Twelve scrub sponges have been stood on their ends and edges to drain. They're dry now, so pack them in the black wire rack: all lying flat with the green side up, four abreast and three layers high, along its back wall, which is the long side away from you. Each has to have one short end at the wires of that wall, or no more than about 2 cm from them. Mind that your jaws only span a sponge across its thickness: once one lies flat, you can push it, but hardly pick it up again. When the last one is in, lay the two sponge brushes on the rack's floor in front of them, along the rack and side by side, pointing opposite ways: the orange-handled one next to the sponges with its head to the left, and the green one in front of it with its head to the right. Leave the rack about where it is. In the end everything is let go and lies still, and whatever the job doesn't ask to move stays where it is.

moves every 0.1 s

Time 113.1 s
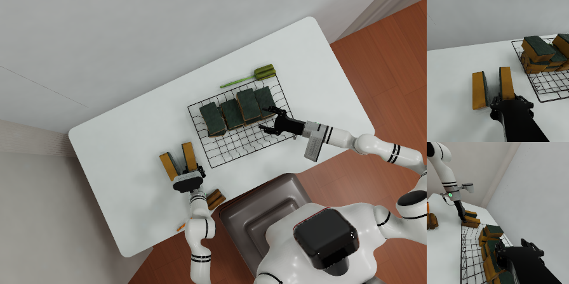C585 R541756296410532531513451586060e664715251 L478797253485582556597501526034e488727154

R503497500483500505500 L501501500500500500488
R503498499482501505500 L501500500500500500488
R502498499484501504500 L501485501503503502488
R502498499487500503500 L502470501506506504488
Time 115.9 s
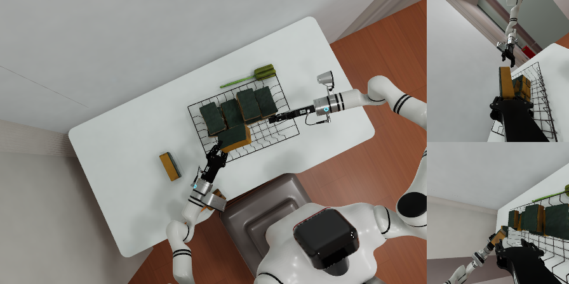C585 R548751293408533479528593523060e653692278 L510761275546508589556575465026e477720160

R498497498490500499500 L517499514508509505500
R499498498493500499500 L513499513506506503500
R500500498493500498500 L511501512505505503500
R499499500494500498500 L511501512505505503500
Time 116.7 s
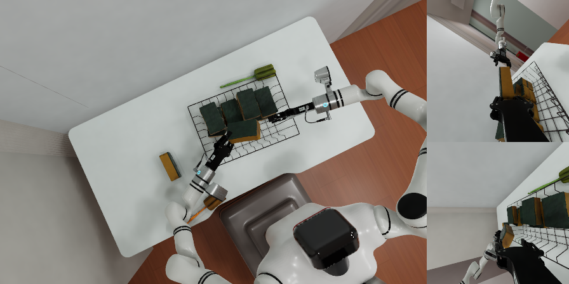C585 R548750292409532473532595507060e649691280 L517763282557502582545583467026e481724178

R500499499497499500500 L506500505502503501500
R500500499490500497500 L504498503
R499499498484500495500 L502498501
R498498498483500495500
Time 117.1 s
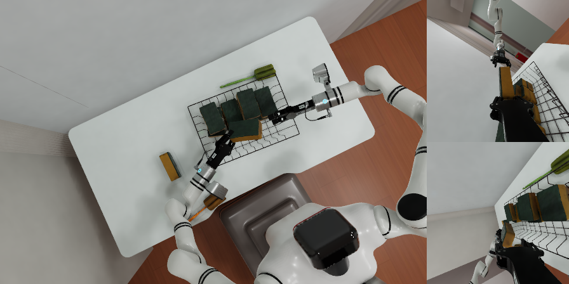C585 R548751292411532469537592490060e645691282 L518763283558501581544584467026e482724181

R497499497483500495500
R497499496483500494500
R496499496483500494500
R496499498490499497500
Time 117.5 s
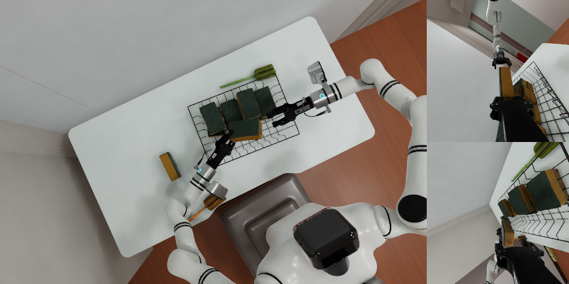C585 R548750292413531462544584468060e639693284 L518763283558501581544584467026e482724181

R497500498
R499500498
hold
hold
R489504493
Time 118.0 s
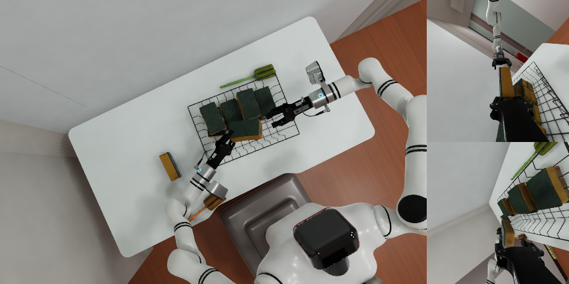C585 R546751291413531461544584468060e637694284 L518763283558501581544584468026e482724181

R478508487500501501500
R476508485
R480507489
R484505493500500500494
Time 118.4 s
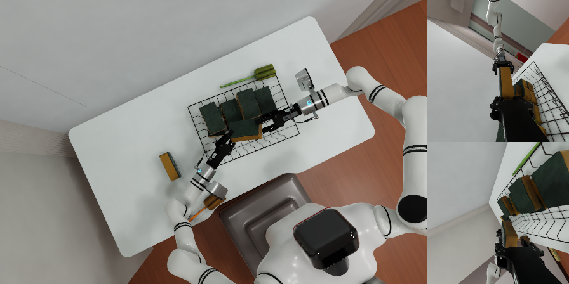C585 R538754286413530461544584467060e635695284 L518763283558501581544584468026e482724181

R486503493500499500494
R492502496500500500488e498507498
R497501498500500500488e501506498
R501502500499500500488
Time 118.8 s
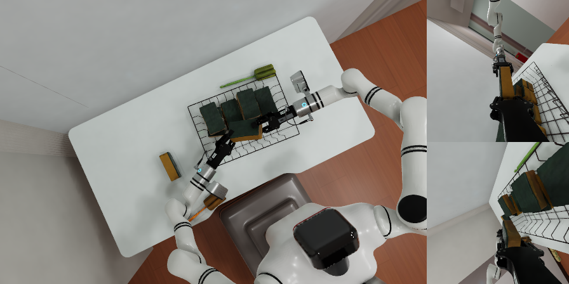C585 R535755285413530461544584467046e634697284 L518763283558501581544584468026e482724181

R501501500499500500488
R500500500500500500488
R500499500500500500488
R500500501500500500488
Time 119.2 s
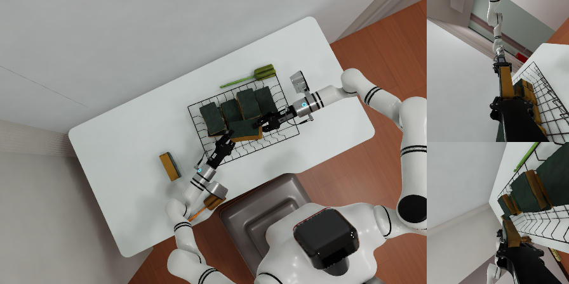C585 R535754285413530461544584467030e634697284 L518763283559501581544584467026e482724181

R500500500500500500488
R500501500500500500488
R501501501500500500488
R501501500500500500494
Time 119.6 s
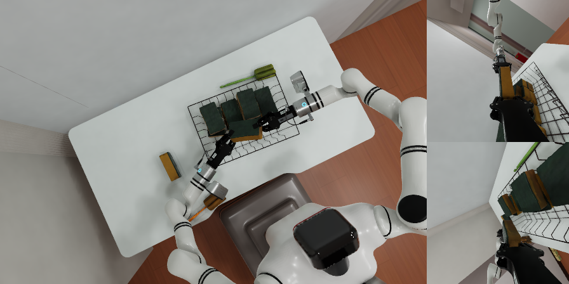C585 R535754285413530461543584467025e634697284 L518763283559501581544584467026e482724181

R500501500500500500494
R500501500500500500494 L499500500500499500523
R500500500500500500504 L500500500500499500523
R500500500 L500500500500500500515
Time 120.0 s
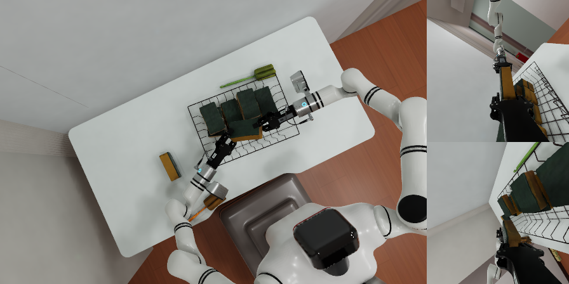C585 R535755285413530461544584467026e634697284 L518763283558501582544584468046e482724180

hold
hold
hold
hold
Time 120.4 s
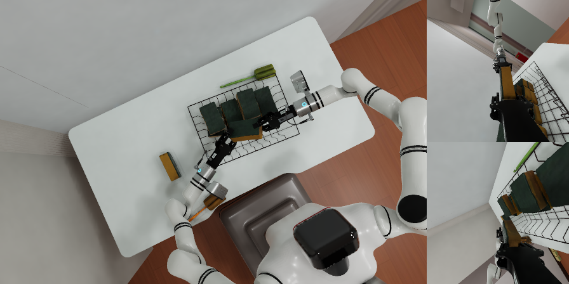C585 R535755285413530461544584467026e635697283 L518762283558501581544584468047e481724180

R504498503502506500500 L492501488500500500515
R508498507504512499500 L483501475500500500515
R511499510503512498500 L482501477499500500509
R512501514504513498500 L486500484497495496500
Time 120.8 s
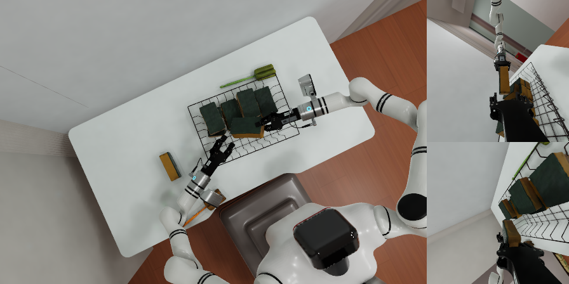C585 R537754287409532474540585465026e645694281 L513762276557500582546583468061e480723174

R512500516506516498500 L489498486496490492500
R515502517505518498500 L484505483494486490500
R516503518505518498500 L480508483494485489500
R516505518504518498500 L479510481494485488500
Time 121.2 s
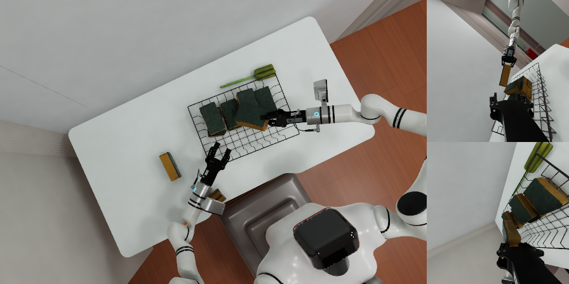C585 R541754294406535500533588464026e658694273 L507763270541499591562573472061e483725160

R515505517504518498500 L479511480494486488500
R514506516504518498500 L479513479494486488500
R513505514504518498500 L478513479494485488500
R513506514504518498500 L478514478494486488500
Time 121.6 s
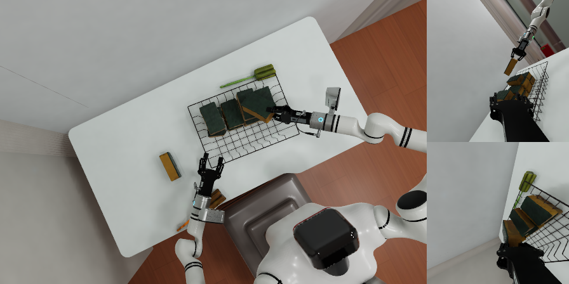C585 R546755301411536526526590464026e666702261 L498768262523502597579559481061e489726148

R513506513504517499500 L477515478494486488500
R512507513504517499500 L477515478494485488500
R511507513504518499500 L478516477494486488500
R509506512504518500500 L477516477494486488500
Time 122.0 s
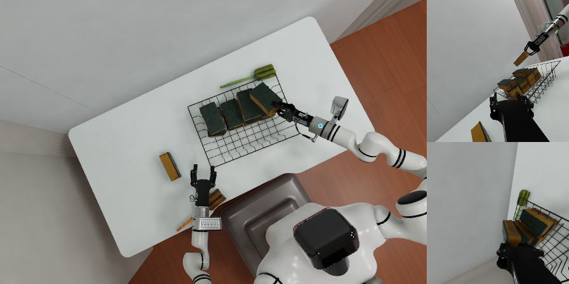C585 R551757307421535550520592467026e664717244 L489774253504508600590543493061e496725140

R508505511503518500500 L477516478494486489500
R506506509504518500500 L478516478494486489500
R504506507505518500500e455536435 L478517478494486488500
R503505503501511501500e469521458 L478517478494485488500
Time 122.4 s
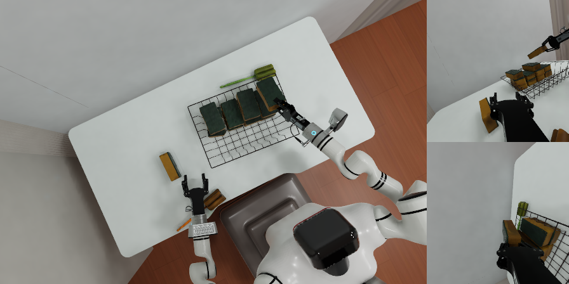C585 R554759310435532569514594469026e653731224 L480780245486517597596527509061e502723134

R501502501498505502500 L479516479494485489500
R502500502 L481515481495486489500
L484514484495488489500e508496492
L489510489496492492500e504496494
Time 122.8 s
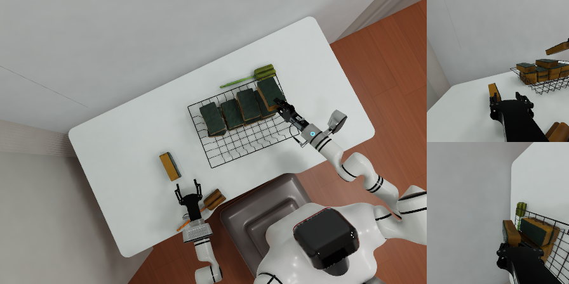C585 R554760310436532570513594468026e650732221 L472786238472528592596514525061e508722130

L491508491497493494500
L490508491497493494500
L493507493497493494500
L494506494498494496500
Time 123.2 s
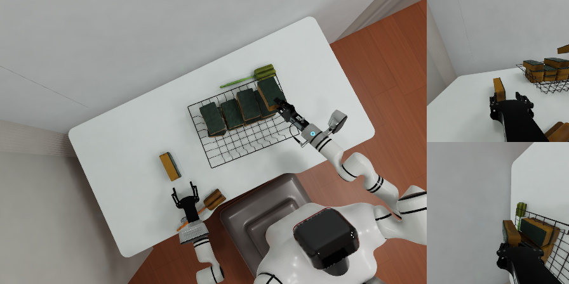C585 R554760311436532570513594468026e650732221 L469789235466534588594508534061e510721128

L497505496499496497500
L496505497498495496500
L495504497497494494500
L496505497497493493500
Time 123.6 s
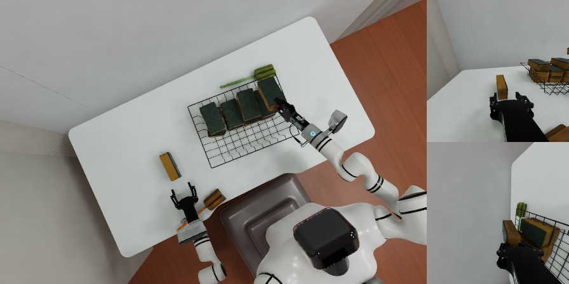C585 R554760311436532570513594468026e650732221 L467790233461539584591503541061e514721128

Re504498504 L496506497497493494500
Re504498504 L499504499499496497500
R498499499
R498500499
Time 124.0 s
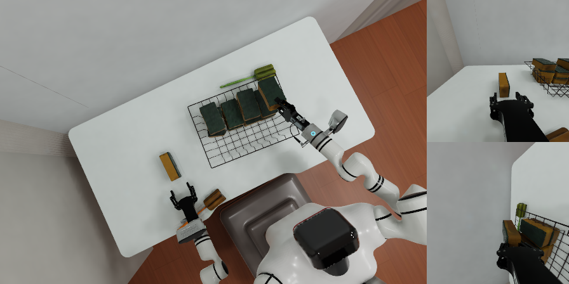C585 R554760311437532570513594468026e651732222 L466792233459542581589500545061e517722129

hold
hold
hold
hold
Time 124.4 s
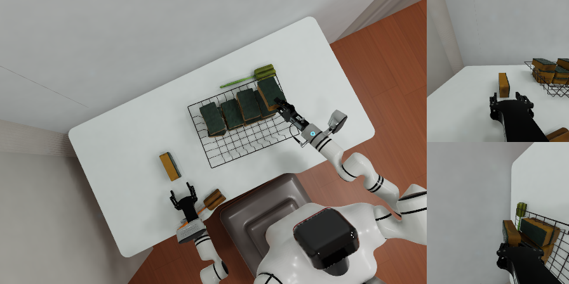C585 R554760311436532570512594468026e650732222 L466792233459542581589500545061e517722129

hold
hold
R498513502 L495506512
R496526504 L489512523
R497528505 L489511527
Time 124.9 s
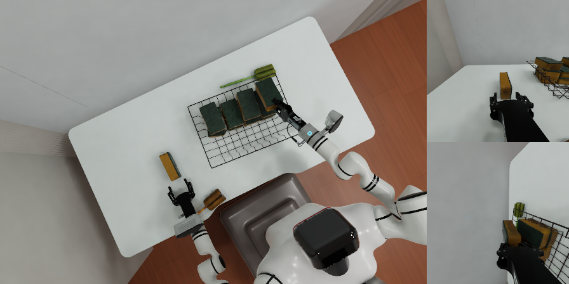C585 R553767312436533570513594468026e648733221 L463795238458542581589500546061e515725133

R498524503 L492509525
R499519502 L493507520500501500494
R500516501 L495506516500501500494
R501508500500501501518 L496503508500501500488
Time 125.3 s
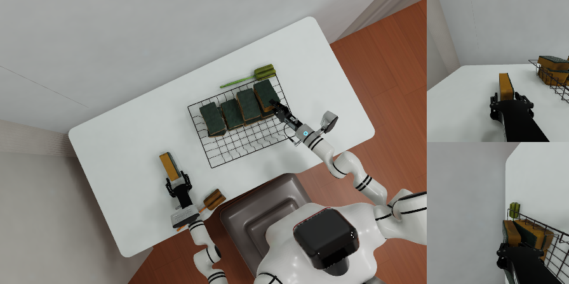C585 R552774312436532570513594468028e643735218 L460798245459542581589500545055e512729139

R501502500500501500518 L499500504500500499488
R501500501500500500513 L499499501500500500488
L500500500500500500488
L500500500500500500488
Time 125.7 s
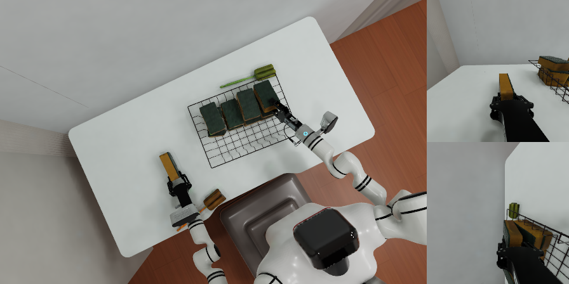C585 R553775312436532570513594468043e643735218 L460798245459542581589500545038e511729140

L500500500500500500488
L500500500500500500488
L500500500500500500488
L500500500500500500488
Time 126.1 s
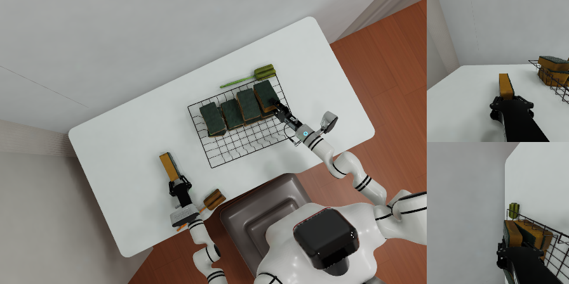C585 R553774312436532570513594468043e643735218 L460798245459542581589500545025e511729140

L500500500500500500488
L500500500500500500494
L500500500500500500494
R502503493500500500519 L500500500500500500494
